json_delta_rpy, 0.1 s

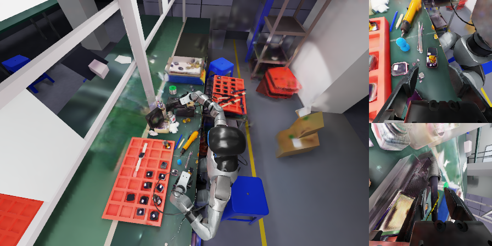R 268 -515 160, 69 -34 -64, 45 -50 74, 33. L 158 51 61, -22 -73 -65, -96 28 0, 56. Camera 141 293 974, 8 -58 -81, -99 -14 0

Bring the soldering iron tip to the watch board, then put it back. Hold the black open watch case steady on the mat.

{"right": {"position": {"x": -0.1, "y": 0.4, "z": 1.7}, "rotation": {"roll": 0.1, "pitch": -0.2, "yaw": 0.0}, "grip": 0.42}, "left": {"grip": 0.69}}
